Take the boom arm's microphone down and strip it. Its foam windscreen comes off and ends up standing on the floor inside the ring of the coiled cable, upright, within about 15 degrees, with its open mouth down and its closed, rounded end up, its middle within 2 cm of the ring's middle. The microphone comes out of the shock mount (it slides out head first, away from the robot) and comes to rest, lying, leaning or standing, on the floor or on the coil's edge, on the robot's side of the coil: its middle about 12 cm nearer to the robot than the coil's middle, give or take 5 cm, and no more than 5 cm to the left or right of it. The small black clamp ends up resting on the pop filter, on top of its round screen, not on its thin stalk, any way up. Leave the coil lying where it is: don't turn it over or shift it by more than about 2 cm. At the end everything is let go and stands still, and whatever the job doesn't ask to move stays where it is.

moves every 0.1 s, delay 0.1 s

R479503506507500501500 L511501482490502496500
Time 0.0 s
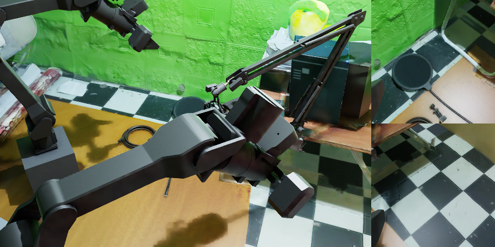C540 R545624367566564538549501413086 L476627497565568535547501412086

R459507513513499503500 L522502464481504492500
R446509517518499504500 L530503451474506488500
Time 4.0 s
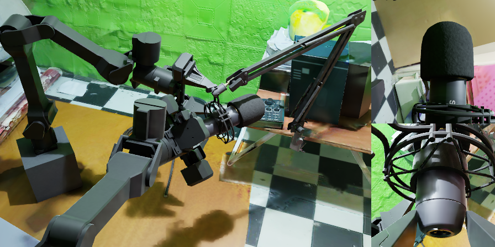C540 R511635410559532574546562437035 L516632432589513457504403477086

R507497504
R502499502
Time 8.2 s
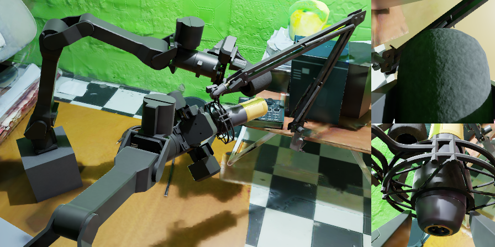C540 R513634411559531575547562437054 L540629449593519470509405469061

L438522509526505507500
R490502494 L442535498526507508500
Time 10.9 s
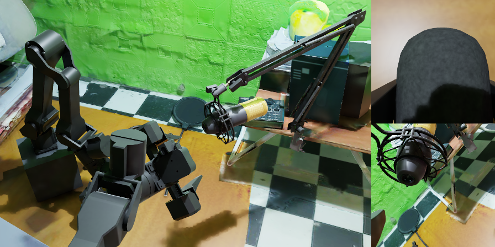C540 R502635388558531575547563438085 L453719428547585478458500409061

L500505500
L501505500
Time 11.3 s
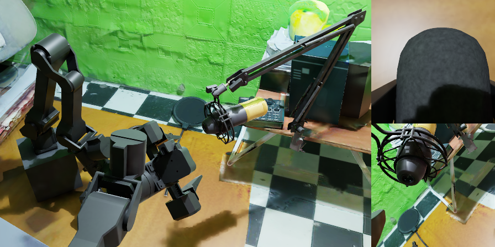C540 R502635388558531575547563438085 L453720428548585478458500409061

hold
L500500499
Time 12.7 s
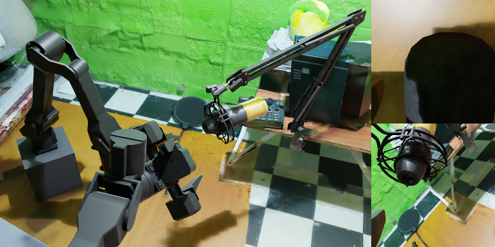C540 R502635388558531575547563438085 L453720428495600503458500409087

L501498500515500532500
L502498499515501531500
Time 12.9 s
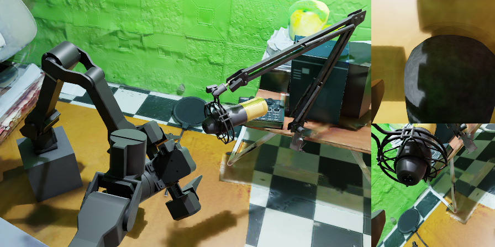C540 R502635388558531575547563438085 L453720428473595513458501409087

L500498500515501531500
L501498500514500528500
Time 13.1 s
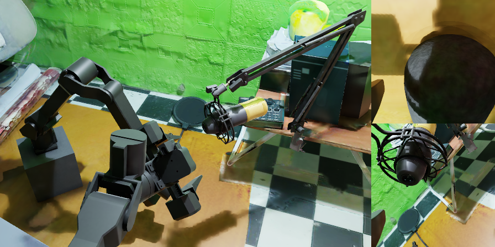C540 R502635388558531575547563438085 L454719428453586523457501410087

L501498500512500525500
L501497499508500516500
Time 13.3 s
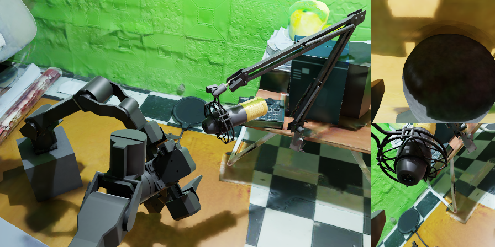C540 R502635388558531575547563438085 L454719428439574530457501410087

L501497499504500509500
L501498500502500504468
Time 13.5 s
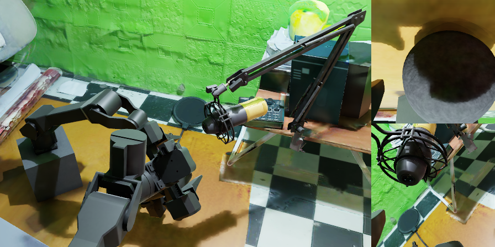C540 R502635388558531575547563438085 L454719427434568532457501410087

L501499500500500501468
L501500500500500500482
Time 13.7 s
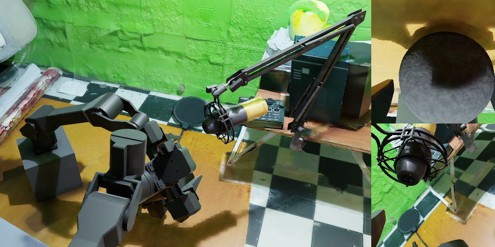C540 R502635388558531575547563438085 L454719427433567533457501410060

L500501500500500500495
L500501500500500500495
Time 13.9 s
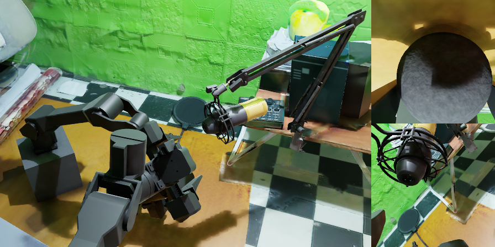C540 R502635388558531575547563438085 L454719427433567533457501410060

L500500500500500500495
L500500500500500500505
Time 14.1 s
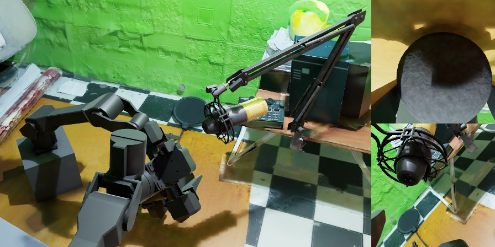C540 R502635388558531575547563438085 L454719427433567533457501410060

hold
L501486508501495489500
L502473515502489478500
L503467523503484471500
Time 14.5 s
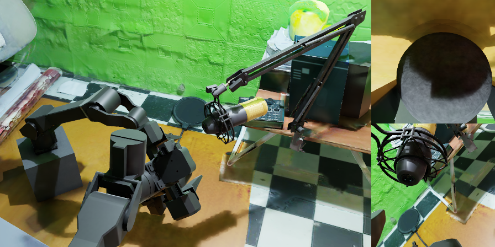C540 R502635388558531575547563438085 L454714430441576529464507407060

L504466527503484469500
L503477538504483468500
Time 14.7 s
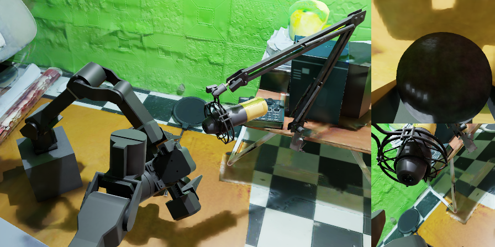C540 R502635388558531575547563438085 L455707435456586525476516404060

L504486545503483467500
L505494552503483467500
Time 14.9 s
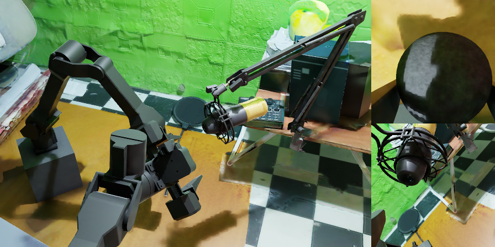C540 R502635388558531575547563438085 L455704444473594523492522403060

L505497554503483467500
L505499556504482467500
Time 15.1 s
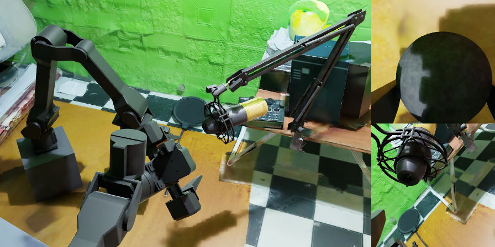C540 R502635388558531575547563438085 L456704455492597523509524403060

L504498556504482468500
L504498556503483468500
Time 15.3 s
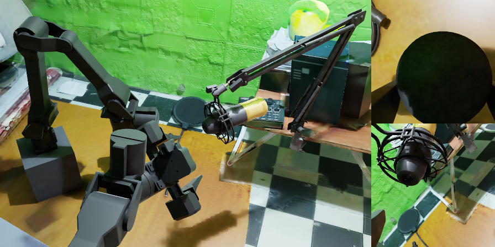C540 R502635388558531575547563438085 L457704465512596526526522406060

L504498556503484468500
L504498554503484469500
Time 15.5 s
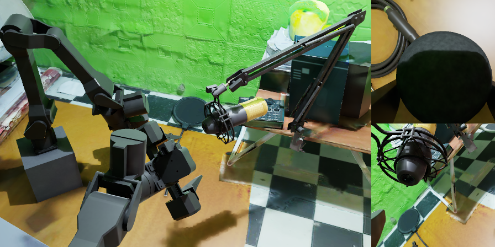C540 R502635388558531575547563438085 L458704477529591530541516410060

L504497551503484470500
L503497538502488477500
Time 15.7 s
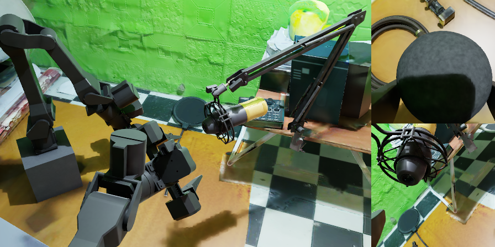C540 R502635388558531575547563438085 L459704486544582536554508416060

L502498527502492484500
L501500512501497493500
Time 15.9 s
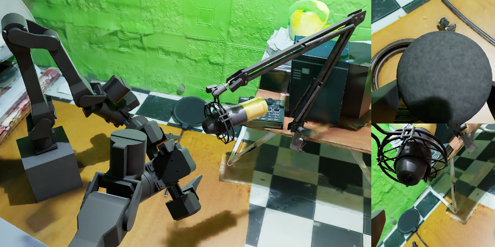C540 R502635388558531575547563438085 L460703492551576539559501420060

L500500504
hold
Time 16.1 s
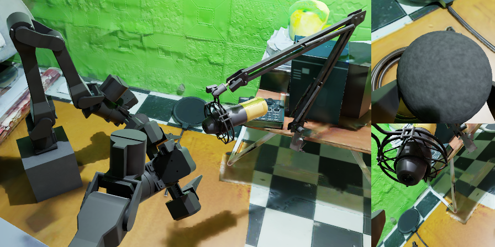C540 R502635388558531575547563438085 L460704493552575540560500420060

hold
hold
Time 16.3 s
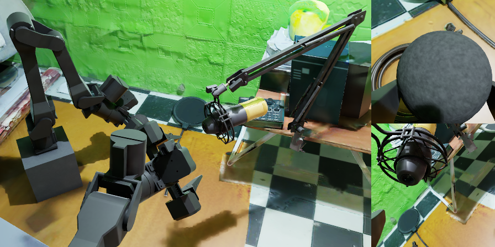C540 R502635388558531575547563438085 L460703493552575540560500420060

L500502514
L498506527
L498515526
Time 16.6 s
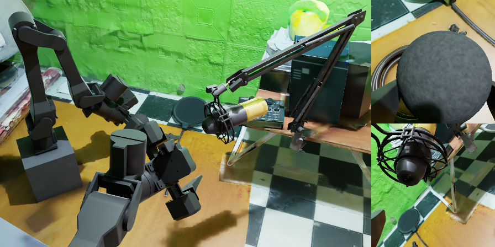C540 R502635388558531575547563438085 L460705498552575540560500420060

L499520518
L499524508
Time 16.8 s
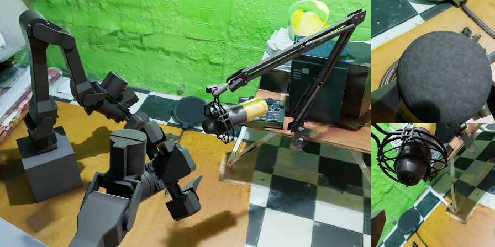C540 R502635388558531575547563438085 L460709501553575539560500420060

L500525503
L500519500
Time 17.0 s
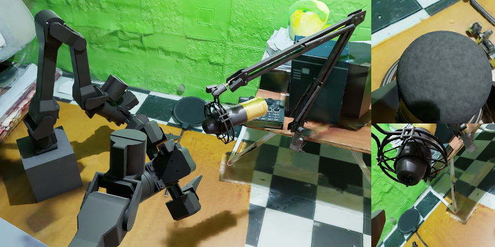C540 R502635388558531575547563438085 L459713502553575540560500420060

L500513500
L500506500
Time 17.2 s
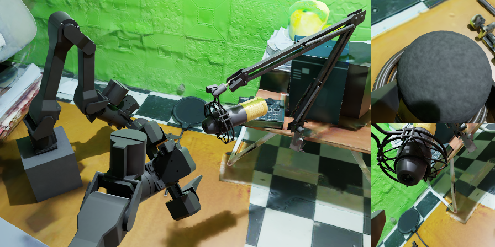C540 R502635388558531575547563438085 L459716502553575540560500420060

L500501500
L499500500500500500527
